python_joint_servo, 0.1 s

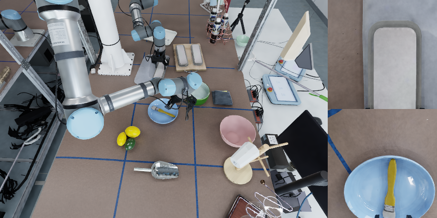R joints 60 -81 99 -101 148 49, 427 -480 120, -38 18 -90, -43 -90 0, 40. L joints -20 -145 -78 -93 -103 24, 351 -50 23, 0 0 -100, -98 19 0, 68. Camera 431 -1119 1007, -3 56 -83, 100 5 0
right.servo_j([1.052, -1.416, 1.730, -1.763, 2.585, 0.847])
right.gripper.move(0.040)
left.servo_j([-0.344, -2.523, -1.357, -1.621, -1.789, 0.424])
left.gripper.move(0.068)

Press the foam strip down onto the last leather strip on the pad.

left.servo_j([-0.345, -2.522, -1.366, -1.610, -1.790, 0.425])
left.gripper.move(0.030)
